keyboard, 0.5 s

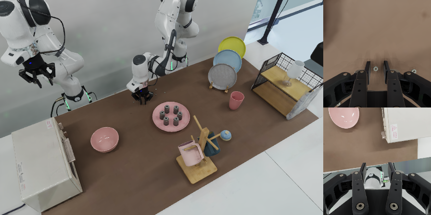R -508 689 691, 0 100 0, -94 0 -34, 44. L -119 1087 920, 0 100 -1, -100 0 4, 25. Camera 1100, 0 78 63, 100 0 0

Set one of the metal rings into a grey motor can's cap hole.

R> x1 L> a1 x24
